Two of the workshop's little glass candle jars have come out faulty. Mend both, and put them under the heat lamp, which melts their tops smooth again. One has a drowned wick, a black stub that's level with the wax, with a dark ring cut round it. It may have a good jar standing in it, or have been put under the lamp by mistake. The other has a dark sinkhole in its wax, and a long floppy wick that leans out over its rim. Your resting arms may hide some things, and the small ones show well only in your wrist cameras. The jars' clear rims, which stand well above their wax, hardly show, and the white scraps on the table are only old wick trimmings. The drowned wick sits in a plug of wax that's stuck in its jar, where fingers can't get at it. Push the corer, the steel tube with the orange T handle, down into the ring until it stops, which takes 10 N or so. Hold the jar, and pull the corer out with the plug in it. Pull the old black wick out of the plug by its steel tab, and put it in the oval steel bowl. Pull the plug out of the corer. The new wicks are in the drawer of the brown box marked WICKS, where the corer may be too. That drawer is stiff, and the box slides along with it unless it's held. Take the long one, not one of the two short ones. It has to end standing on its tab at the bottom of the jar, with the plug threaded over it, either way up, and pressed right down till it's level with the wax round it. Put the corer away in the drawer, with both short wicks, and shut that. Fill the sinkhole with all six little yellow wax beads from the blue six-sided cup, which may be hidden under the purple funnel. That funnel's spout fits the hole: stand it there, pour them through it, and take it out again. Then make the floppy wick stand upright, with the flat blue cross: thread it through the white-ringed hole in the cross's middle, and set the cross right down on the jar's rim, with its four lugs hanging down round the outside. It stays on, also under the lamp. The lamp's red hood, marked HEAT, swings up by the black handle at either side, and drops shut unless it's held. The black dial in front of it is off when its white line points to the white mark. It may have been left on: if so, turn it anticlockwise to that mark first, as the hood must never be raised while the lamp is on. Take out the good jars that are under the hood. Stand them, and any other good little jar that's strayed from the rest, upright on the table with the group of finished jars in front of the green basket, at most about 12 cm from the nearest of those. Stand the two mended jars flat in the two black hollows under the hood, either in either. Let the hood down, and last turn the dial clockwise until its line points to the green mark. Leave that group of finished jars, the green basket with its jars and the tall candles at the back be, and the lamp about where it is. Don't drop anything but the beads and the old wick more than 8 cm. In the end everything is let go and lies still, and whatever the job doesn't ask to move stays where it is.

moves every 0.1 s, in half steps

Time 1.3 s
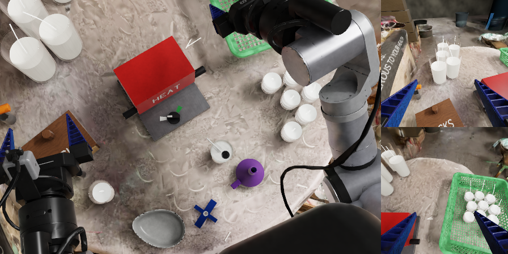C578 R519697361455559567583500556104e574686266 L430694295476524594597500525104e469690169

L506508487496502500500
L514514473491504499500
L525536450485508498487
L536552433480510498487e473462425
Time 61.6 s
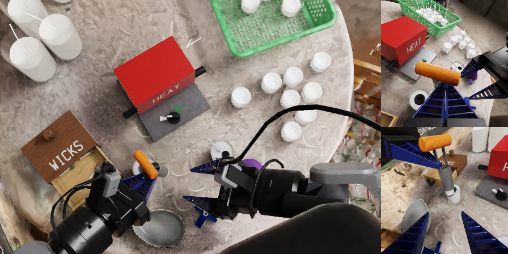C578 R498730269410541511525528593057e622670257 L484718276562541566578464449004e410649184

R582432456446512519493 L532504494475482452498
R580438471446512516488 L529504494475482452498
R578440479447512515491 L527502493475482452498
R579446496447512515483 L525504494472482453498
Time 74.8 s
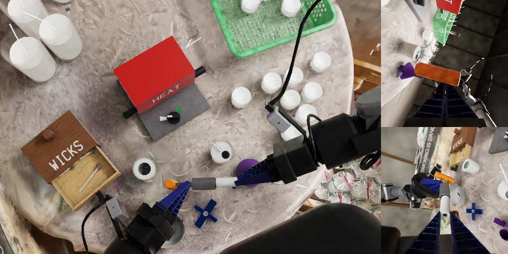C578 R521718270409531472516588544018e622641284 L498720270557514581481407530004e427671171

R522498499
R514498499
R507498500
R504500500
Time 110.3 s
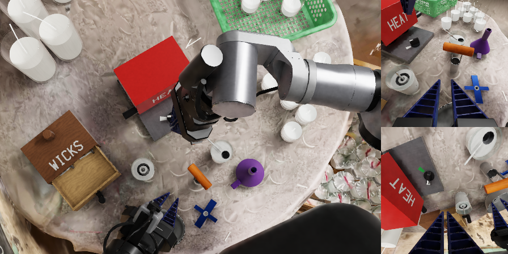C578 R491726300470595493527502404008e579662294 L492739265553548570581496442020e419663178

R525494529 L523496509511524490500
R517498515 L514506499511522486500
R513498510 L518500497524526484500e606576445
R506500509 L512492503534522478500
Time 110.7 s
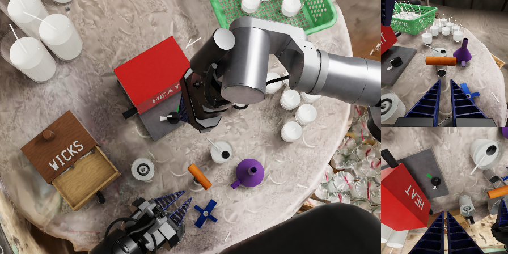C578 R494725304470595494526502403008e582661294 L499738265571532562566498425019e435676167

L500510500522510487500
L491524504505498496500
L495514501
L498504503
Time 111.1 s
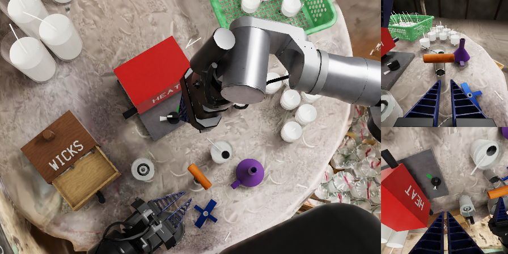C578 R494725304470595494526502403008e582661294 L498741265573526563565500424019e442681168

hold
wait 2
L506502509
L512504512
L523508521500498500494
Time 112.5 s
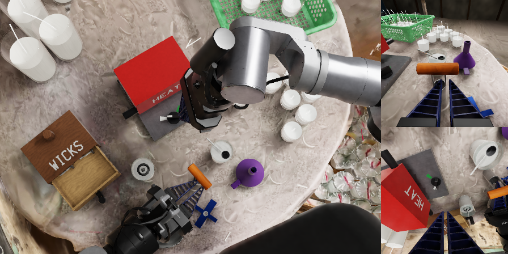C578 R494725304470595493526502403008e582661294 L506744272572526564566500425014e447686174

L511504509
L508502507
L505502503500500500486
L502502501500500500486
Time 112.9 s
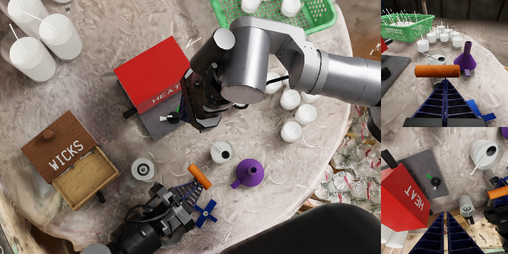C578 R494725304470595493526502403008e582661294 L507744273572525564566500425003e448686175

hold
hold
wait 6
L500490500
L500480500
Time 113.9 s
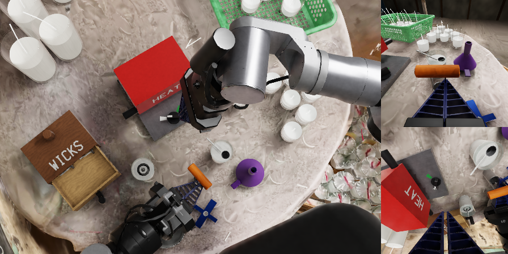C578 R494725304470595493526502403008e582661294 L507744273572526564566500425002e446685175

L491456495496502502499
L487438487493506503499
L461430472486520512499
L438432456474530519499
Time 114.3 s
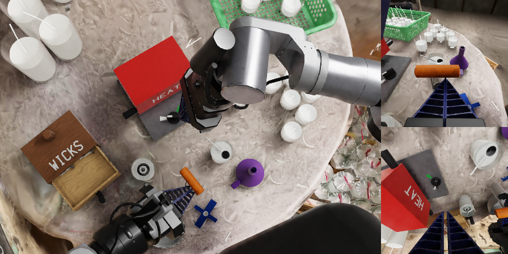C578 R494725304470595493526502403008e582661294 L500734268575537554560494420002e429673177

L422442467469530528499
L427452474465528530499
L427468493463522534499
L429480509462514536499e466418592
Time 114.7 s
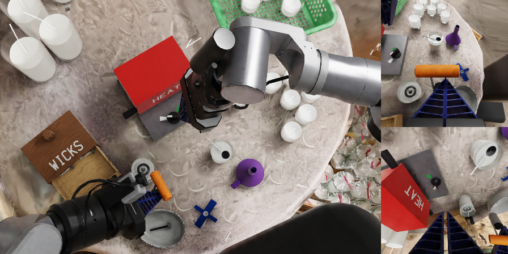C578 R494725304470595493526502403008e582661294 L484726264571566527549482415002e411650192

L434490521463508538499e485440594
L431498526464506541499
L435502526464504541499
L432506527465502542499
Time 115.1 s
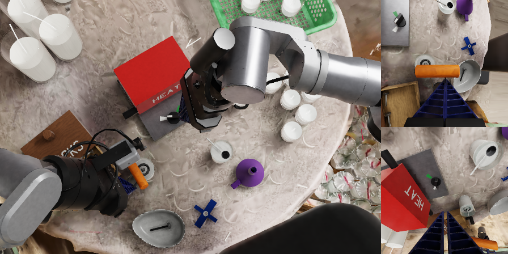C578 R494725304470595493526502403008e582661294 L469727268548588502553473419002e412642212

L428514522465502542499
L423520519466502545499
L416530515468504546499
L414536516469504547499
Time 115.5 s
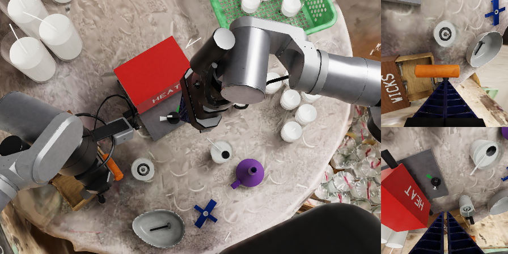C578 R494725304470595493526502403008e582661294 L453732271516596477560472425002e422642232

L420544513472504542499e572496586
L430548512478504536499e578502575
L454536507489500522499
L486524501496498507499
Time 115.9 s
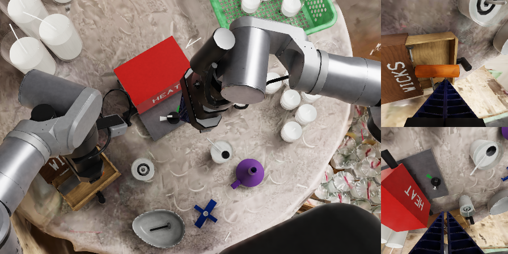C578 R494725304470595493526502403008e582661294 L442740273497594465564475427002e434643244

L498512499
L502506497e502492504
Le498490503
hold
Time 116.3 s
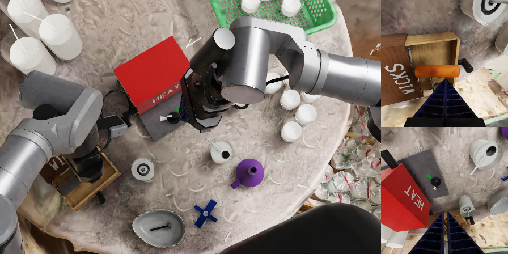C578 R494725304470595493526502403008e582661294 L442742273497594465564475427002e435643245

hold
hold
L500502500506502506499
L500502500513502510499
L501504498521504520499
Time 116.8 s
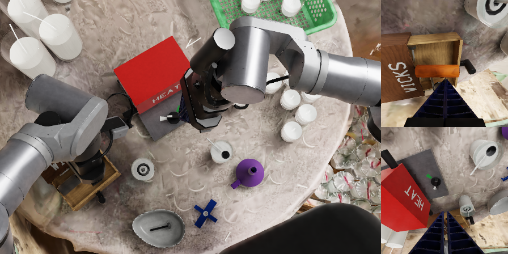C578 R494725304470595493526502403008e582661294 L442742273493595469565481426002e433642244

L500506500529506529499e483460497
L509516496525508524499e497474505
L505522496520506521499
L501536494510504511499
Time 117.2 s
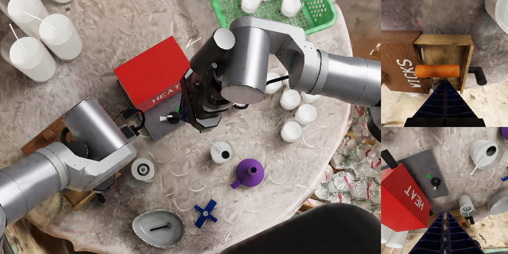C578 R494725304470595493526502403008e582661294 L441746274472596489564510423002e432638244

L508546495
L499544495
L499536495e505540491
L500522496e500532488
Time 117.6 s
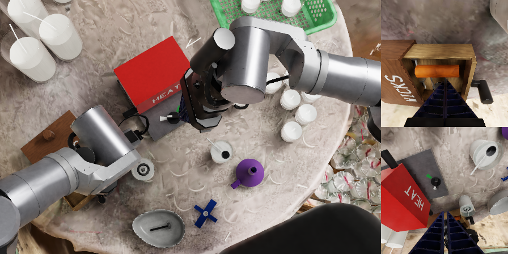C578 R494725304470595493526502403008e582661294 L441753274472595490562510423002e434644244

L506514494
L504506498
hold
hold
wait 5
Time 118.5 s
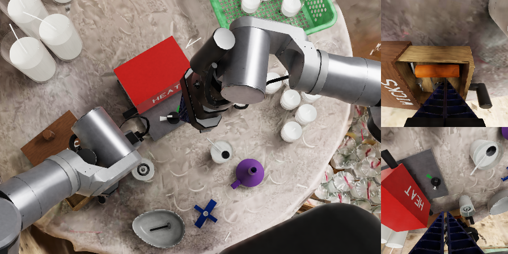C578 R494725304470595493526502403008e582661294 L441755273472595490563510423002e434646243

L502500501500500500514
L502500501500500500514
L500500500500500500510
hold
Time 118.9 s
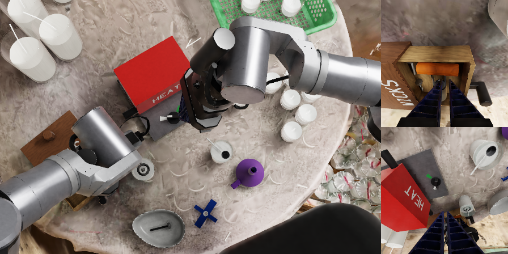C578 R494725304470595493526502403008e582661294 L441755273472595490563510423014e434646243

hold
hold
hold
R500498500505492503500 L503488502
R498498499510484503500 L508474502
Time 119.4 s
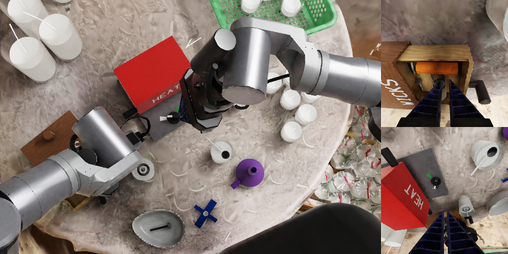C578 R494725304469595494530504405008e583661294 L442754273472595489563510423014e433645243

R495496501519470507500 L514448508
R492494502526458511500 L519430511
R493492500529456510506 L497438524513490489508
R493496496529456510506 L473452533524482479508
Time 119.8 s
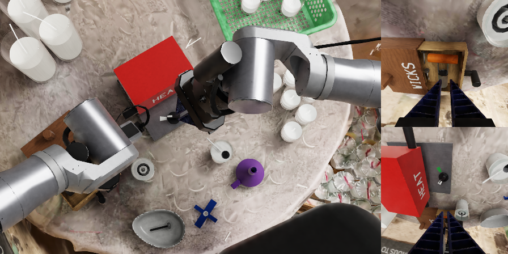C578 R492724304463593502556524420011e585660295 L442742277478597494567511426019e428637240

R489496491531454511507 L448462536531474472514
R489498491532454510500 L447468541534470467511
R488498486530454509505 L438472537534468467516
R486498485530454509500e512510491 L439472540537470466511
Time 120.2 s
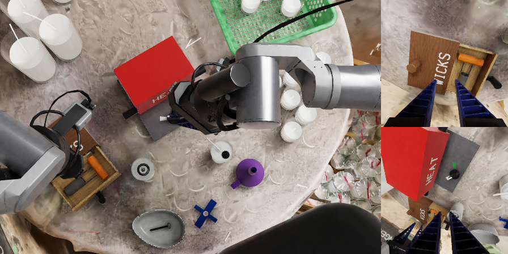C578 R490724302455589509576543452017e588659294 L431735286500598517583509445038e414631224

R484498484532454510505e511512490 L435474538536470468510
R480496479529456510500 L433474537534470467505
R479498476530456509505 L450480528524476475500
R479498476532456510500 L461488518515482486500
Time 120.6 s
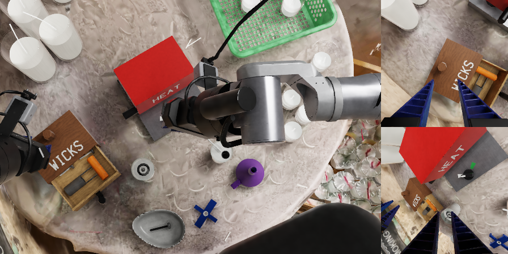C578 R486723298447584511583554486022e590661293 L420730292514592538592502462044e409631211

R478496475532454510505 L487494511509492494500
R479496473533454508500 L490498501
R475496471534456509505
R474498470534456509500e497510493
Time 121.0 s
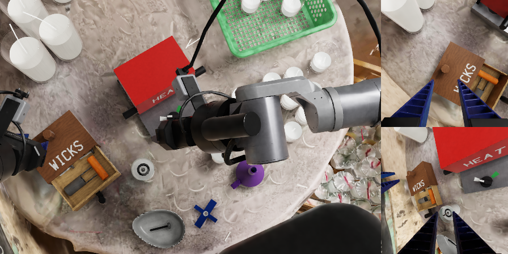C578 R481723293437576512575557533028e590660293 L418730293515590542594500465044e408631210

R473500467534456509506e494512494
R471500464534458509500
R471506459534458509506
R468506457536458510500
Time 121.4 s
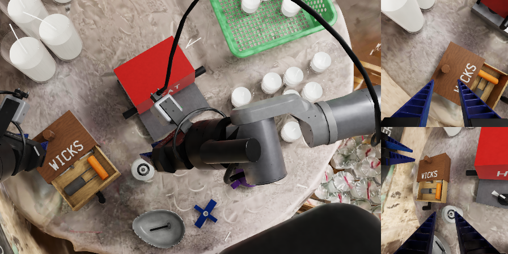C578 R476723286429570510558550564034e588662292 L418729293515590542594500465044e408631210

R469516455537460508505
R467522450537460508500
R464532443540462508500
R462540440540464508500
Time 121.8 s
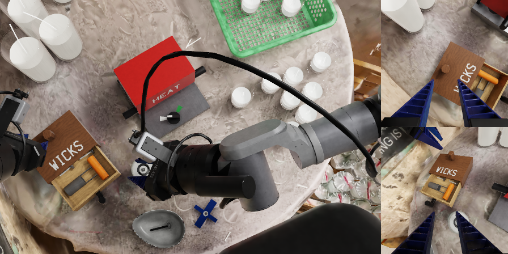C578 R468727277422562508532529590039e583667290 L418729293515590542594500465044e408631210

R461554430538464507500
R459562429539466505500
R470550442528476503500
R482536461520484502500e484532465
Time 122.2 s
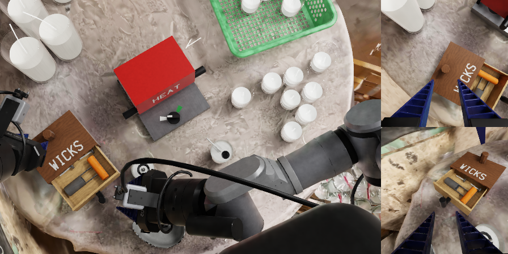C578 R460737263418557505509504600039e575676282 L418729293515590542594500465044e408631210

R492518486509492501500e496518479
R499506495
R498498503
hold
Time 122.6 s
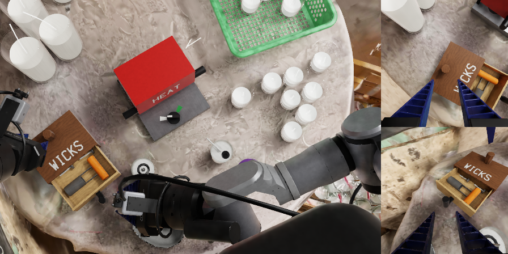C578 R459740261418557504505500600039e574678279 L418729293515590542594500465044e408631210

hold
R495506501501502498500 L501510503
R487512502500502496500 L501518505
R474524501501502491492 L505536510500502500494
R465534504501502487492 L505552515500502500494
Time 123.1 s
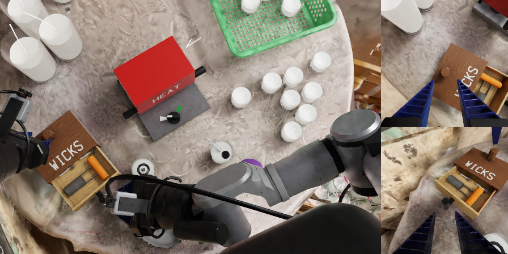C578 R456743261420559505507500600036e570678279 L419733295515589542594501465043e409634212

R464532502501502491495 L505554515
R467528508 L502546515
R478522505 L502532513
R485514505 L502520508
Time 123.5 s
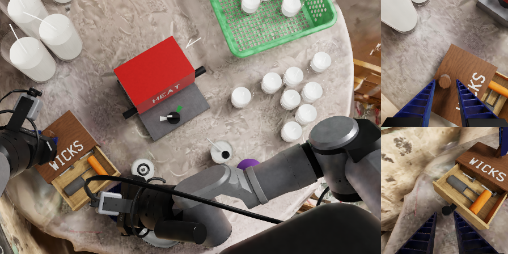C578 R449749261422563506508500600032e561679276 L420742298516589542593500464039e412641216

R493506503501500498468 L500508504500500500461
R497500501501500498468 L502504501500500500461
R500498500500500500483 L500500500500500500476
R500498500500500500485 L502500501500500500480
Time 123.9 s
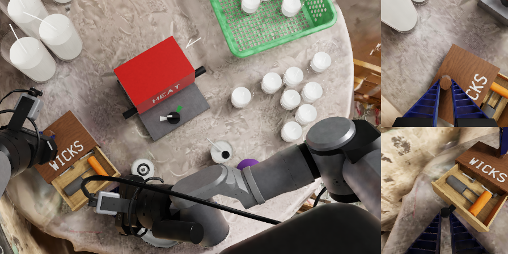C578 R449749261423563506508500600016e560679276 L420743298516590542594500465021e413641217

R500500500500500500485 L502500501500500500480
R500500500500500500485 L501500503500500500480
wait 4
R494498506
R488500512
R478500524
R470500534
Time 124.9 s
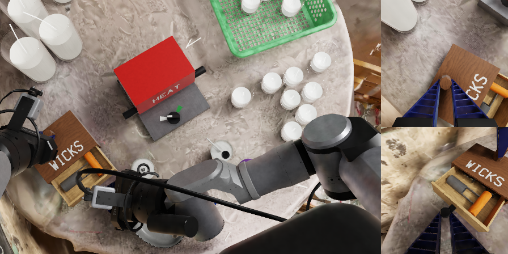C578 R446749265423563506508500600016e557677277 L420743298516590542594500465021e413641217

R467500539
R467500539
R467500539
R468500537
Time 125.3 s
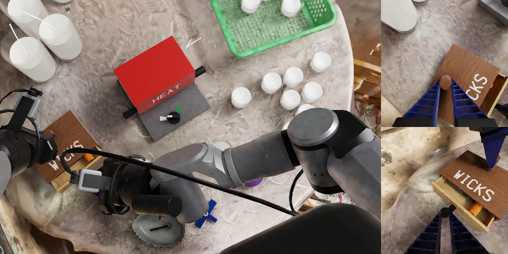C578 R440749272423563506508500600016e551673278 L420743298516590542594500465021e413641217

R475500529
R481500524
R486500515
R492500509
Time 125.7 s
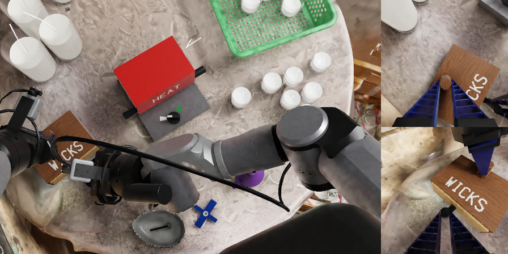C578 R435749277423563506508500600016e547670279 L420743298515590542594500465021e413641217

R497500505
hold
hold
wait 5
R498500503500500500516 L501500498500500500518
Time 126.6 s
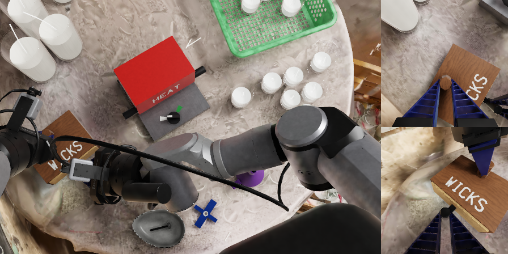C578 R435749277422563506508501600017e546670279 L420743299515590542594500465022e413641217

R498500503500500500516 L501500498500500500518
R501500503503500499512 L501500498500500500514
L491500499
L491500499
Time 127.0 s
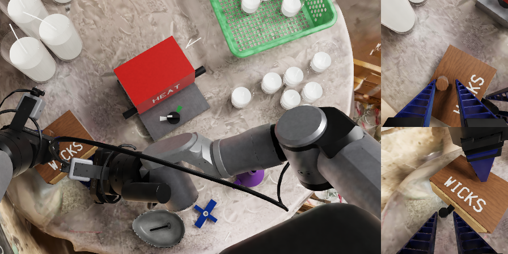C578 R435749277423563507508499600030e546670279 L421743298516589542593500464037e413641217

L491500499
L491500499
R503490499 L489490498
R507480500 L489482496
R516460500497502501500 L489460491
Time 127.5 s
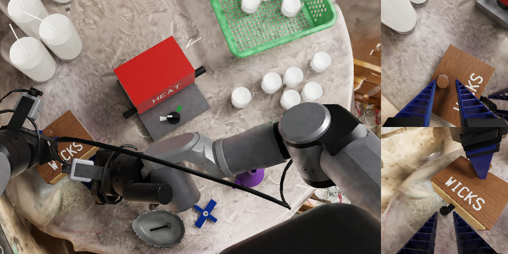C578 R437747277423564507508500600030e549669281 L421741298516590541594499465037e412639216

R524444498 L489446487
R550442498487514494500 L489430491
R575448496477528488500 L491420495
R589454495472536485500 L493432503
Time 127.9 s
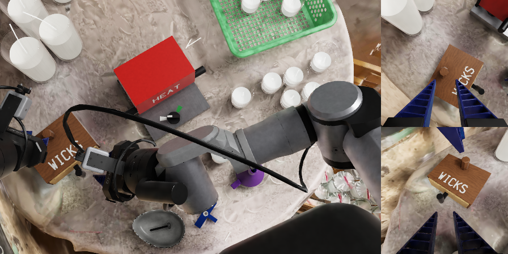C578 R450737278429569511524510597030e559667288 L419727295516590541593500464037e409631211

R597460491470538484500 L495452504
R602464494471538482505 L497476501
R604468495471538482505 L493488503
R604472495475538483505e556510496 L495496501
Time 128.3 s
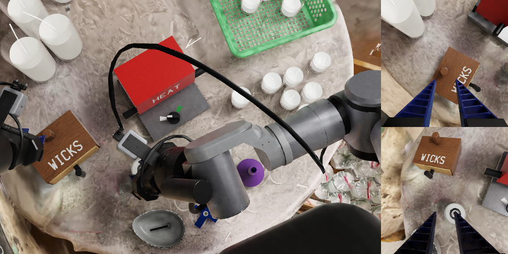C578 R472730278443581514553523581034e571666291 L420723295516590541593500464037e408628210

R605478496476538481500e552514492 L495496501
R606482494477538479500 L495496501
R608482500483538478500 L493496503
R607484497485536479500 L493496503
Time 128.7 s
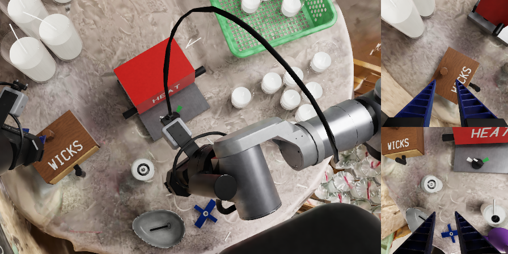C578 R492727277459590515575524561036e579667290 L420723295516590541593500464037e408628210

R609486498486534477500 L493496503
R609492498488534477500 L493496503
R608496500493534477500 L493496503
R608504500496530476500 L493496503
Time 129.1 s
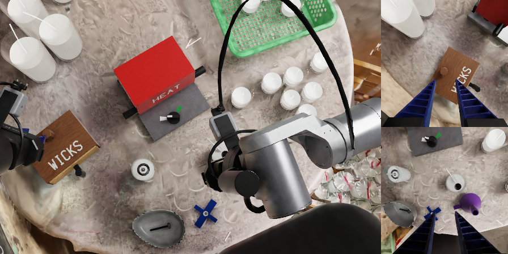C578 R519726277482597516593512535036e589665290 L420723295516590541593500464037e408628210

R605508500498528476500 L495496501
R576508497500520481500e523470516 L495496501
R549506497500512488500e512462523 L495498501
R522502502501504494500 L495498501
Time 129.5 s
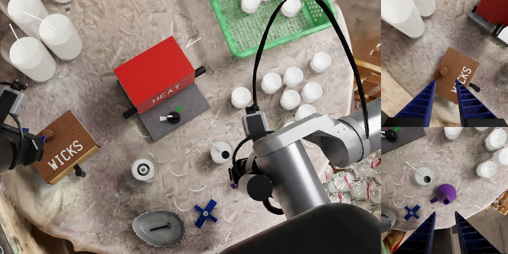C578 R533727277496598517598500522036e593661292 L420723295516590541593500464037e408628210

R507500500 L495496501
L495496501
L495498501
L495498501
L495498501
L495498501
L495498501
L495498501
L497498501
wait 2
